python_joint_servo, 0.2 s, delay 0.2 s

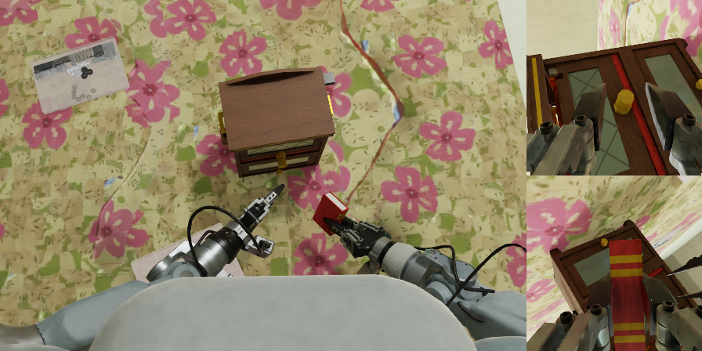R joints -75 31 -24 93 -115 -16 13, 279 -145 134, 57 66 -49, -43 75 51, 21. L joints 62 -50 38 -93 67 19 -15, 333 -31 172, 69 -65 -31, -17 28 -95, 33. Camera 97 6 1200, 26 0 -97, -2 -100 0
right.servo_j([-1.301, 0.546, -0.416, 1.630, -2.002, -0.286, 0.224])
right.gripper.move(0.021)
left.servo_j([1.076, -0.878, 0.672, -1.615, 1.163, 0.333, -0.264])
left.gripper.move(0.033)

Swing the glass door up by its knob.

right.gripper.move(0.000)
left.servo_j([1.074, -0.919, 0.652, -1.538, 1.209, 0.369, -0.316])
left.gripper.move(0.032)
